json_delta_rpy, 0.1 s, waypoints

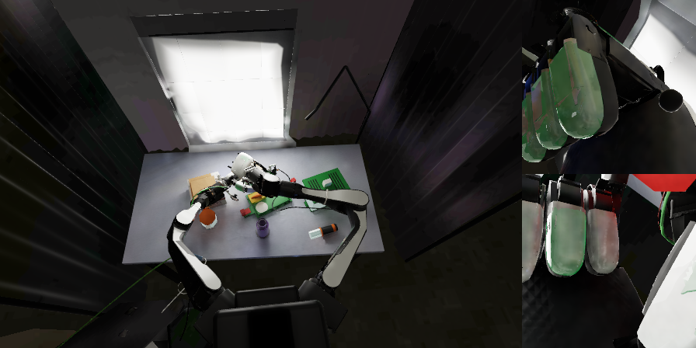R 466 30 264, -10 27 -96, -76 -64 -10, 57, tips 47 111 72, 48 31 76, 23 73 8, 36 71 -7, 49 71 -22. L 485 0 144, -39 -86 33, 88 -45 -13, 29, tips 28 -100 76, 28 -43 79, 18 -73 13, 35 -70 1, 50 -70 -13. Camera -133 8 1280, 51 -2 -86, -9 -100 -2

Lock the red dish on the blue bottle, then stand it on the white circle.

{"right": {"position": {"x": 6.1, "y": -5.6, "z": 2.9}, "rotation": {"roll": 1.5, "pitch": -0.1, "yaw": 1.1}, "grip": 0.14, "thumb": {"thumb_x": 0.0, "thumb_y": 0.1, "thumb_z": 0.0}, "index": {"index_x": 0.0, "index_y": -0.1, "index_z": 0.0}, "little": {"little_x": 0.0, "little_y": 0.0, "little_z": -0.1}}, "left": {"position": {"x": -0.2, "y": -0.4, "z": 0.3}, "rotation": {"roll": 0.0, "pitch": -0.2, "yaw": 0.0}, "grip": 0.00, "thumb": {"thumb_x": 0.0, "thumb_y": -0.2, "thumb_z": 0.0}}}
